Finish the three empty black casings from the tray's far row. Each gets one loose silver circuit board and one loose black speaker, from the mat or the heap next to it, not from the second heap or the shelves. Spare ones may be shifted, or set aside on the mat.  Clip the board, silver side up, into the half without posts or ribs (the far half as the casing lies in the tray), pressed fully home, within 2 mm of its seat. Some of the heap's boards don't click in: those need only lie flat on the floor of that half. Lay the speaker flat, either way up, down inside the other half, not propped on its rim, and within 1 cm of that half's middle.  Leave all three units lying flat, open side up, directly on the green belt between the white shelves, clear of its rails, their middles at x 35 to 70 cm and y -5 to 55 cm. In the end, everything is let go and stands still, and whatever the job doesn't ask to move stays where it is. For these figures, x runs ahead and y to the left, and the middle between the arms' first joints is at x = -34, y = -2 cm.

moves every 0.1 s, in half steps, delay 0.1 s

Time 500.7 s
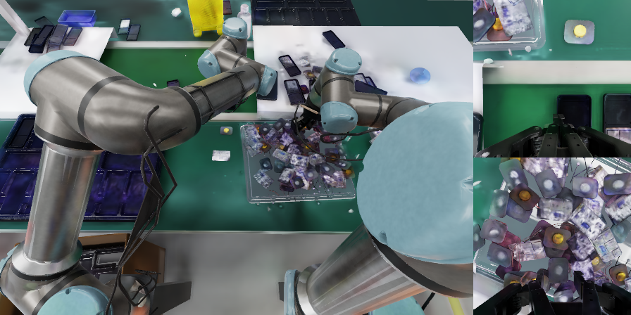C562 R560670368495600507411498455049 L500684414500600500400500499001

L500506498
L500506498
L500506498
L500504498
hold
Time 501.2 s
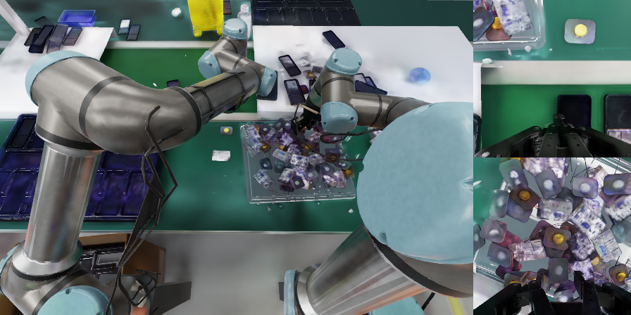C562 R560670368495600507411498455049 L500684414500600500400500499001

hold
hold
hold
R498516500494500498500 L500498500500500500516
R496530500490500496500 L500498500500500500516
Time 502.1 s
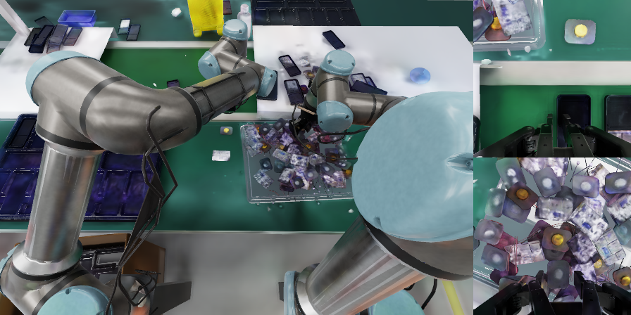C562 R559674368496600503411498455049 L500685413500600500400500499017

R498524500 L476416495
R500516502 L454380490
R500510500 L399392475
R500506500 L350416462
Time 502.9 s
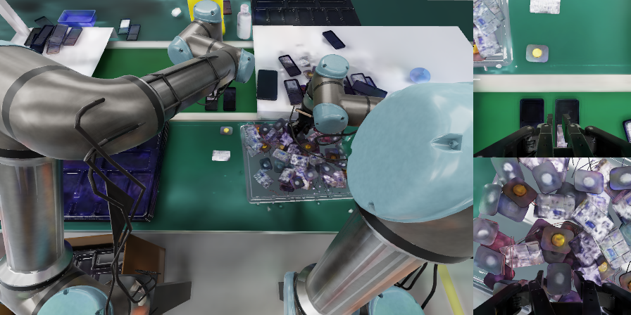C562 R559678369498600501411498455049 L481669409500600499400500499017

L269494436
L267496436
L267496436
L267498436
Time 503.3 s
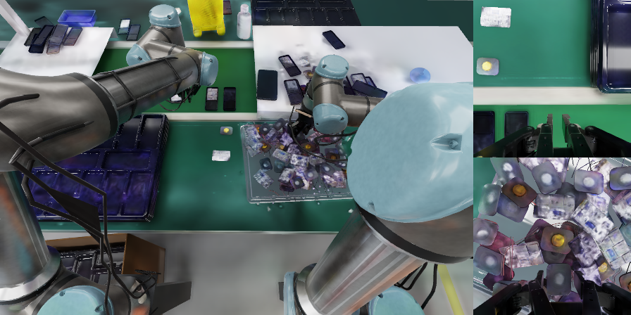C562 R559678368498600501411498455049 L450668400500600499400500499017

L267498436
L267498436
L267498436
L267498436
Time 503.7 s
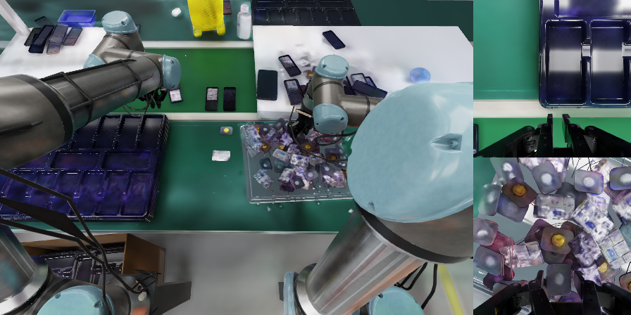C562 R559678368498600501411498455049 L422668393500600499400500499017

L267498436
L267498436
L267496434
L267496434
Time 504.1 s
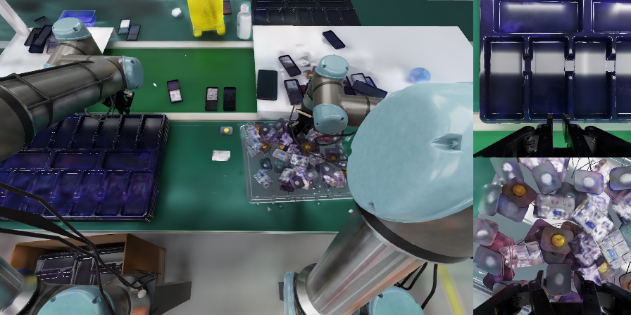C562 R559678368498600501411498455049 L394668386500600499400500499017

L267496434
L267498434
L265498436
L265500436
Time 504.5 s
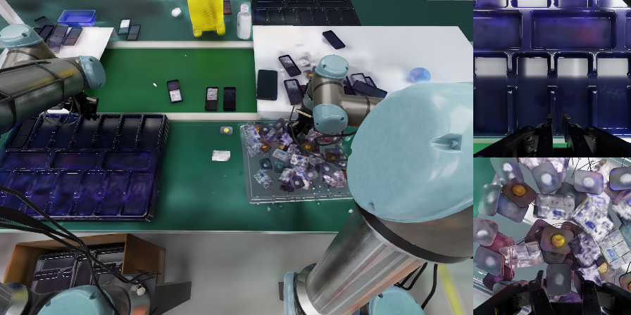C562 R559678368498600501411498455049 L369668379500600500400500499017

L265500436
L265500434
L279502439
L293504442
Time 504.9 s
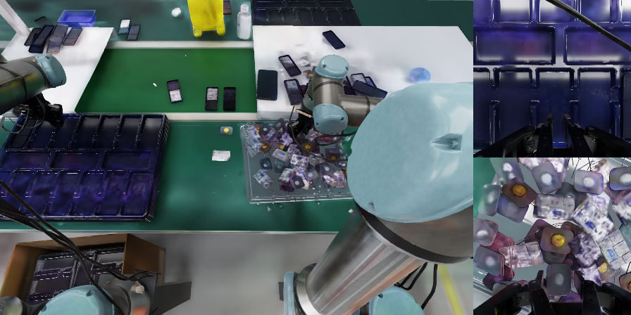C562 R559678368498600501411498455049 L338668371501600500400500499017

L332504452
L366504461
L405504471
L435504481
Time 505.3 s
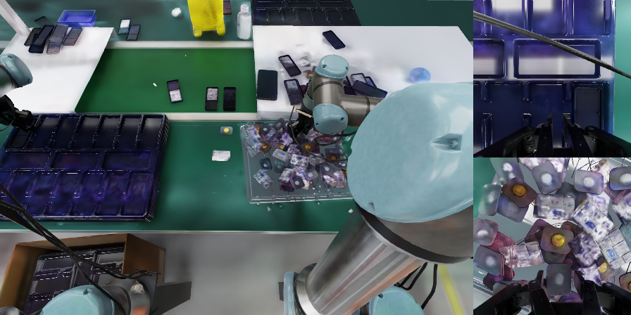C562 R559678368498600501411498455049 L317668365501600500400501499017

L457502488
L472502491
L482502495
L488502495
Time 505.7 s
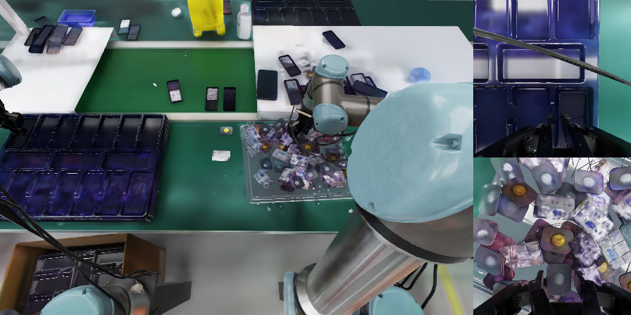C562 R559678368498600501411498455049 L311669363501600500400501499017

L492500498
L494500498
hold
hold
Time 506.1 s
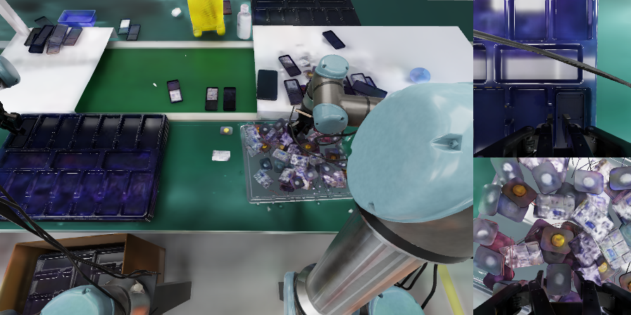C562 R559678368498600501411498455049 L310669363500600500400500499017

hold
hold
hold
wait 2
R500500500500500500460 L500516500
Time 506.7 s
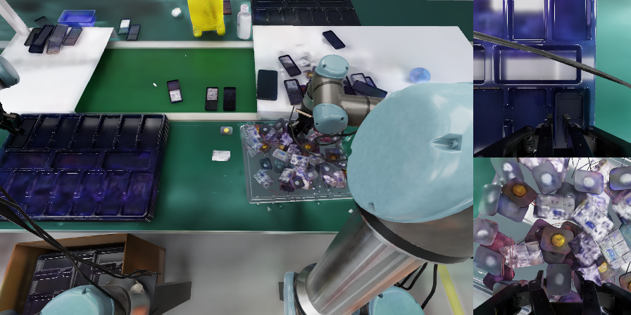C562 R559678368498600501411498455049 L309669363500600500400500499017

R500500498500500500460 L500532500
R500500500500500500460 L500542500
L500550500
R500500500500500500461 L500544500
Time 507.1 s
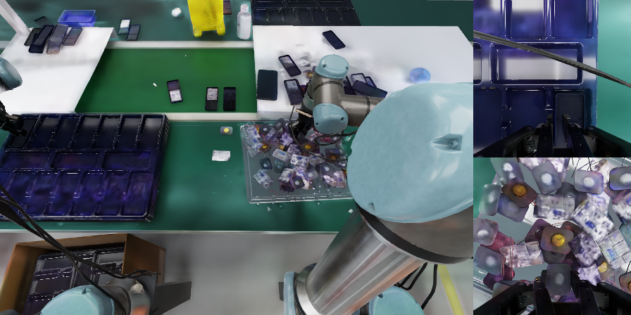C562 R559678369498600501411498455038 L309671363500600500400500499017

R500500498500500500463 L500536500
R500486498500500500463 L500526500
R500474500500500500464 L500518498
R500456498 L500512498
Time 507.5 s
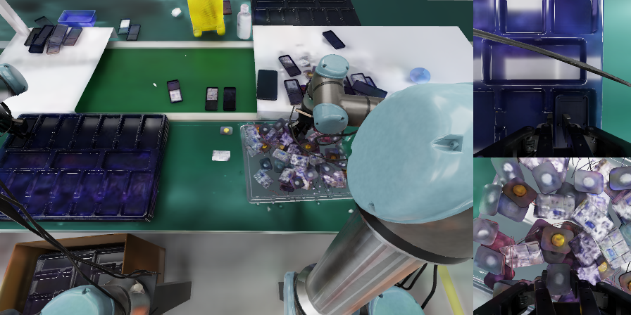C562 R559678368498600501411498455037 L309676363500600500400500499017

R500442500 L500508498
R500446502 L500504498
R500456502
R500472502
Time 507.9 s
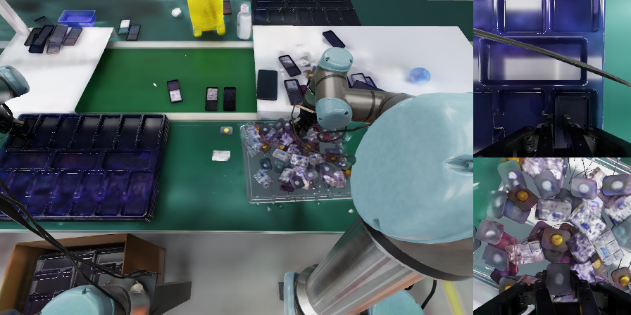C562 R559672368498600501411498455037 L309677363500600500400500499017

R500484502
R500492500
R500496500
hold
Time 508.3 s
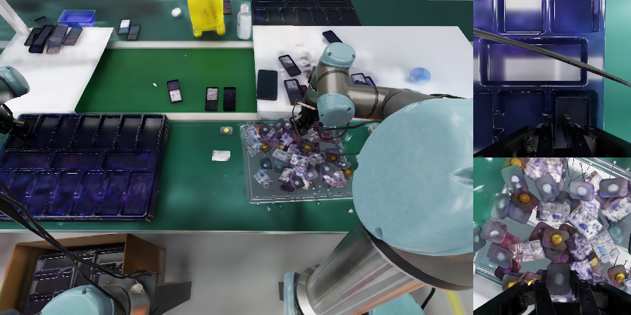C562 R559670368498600501411498455037 L309677363500600500400500499017

hold
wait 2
R488488503 L500500500500498500483
R478476507 L500500500500498500483
R433474515500506500490 L500500500500498500483
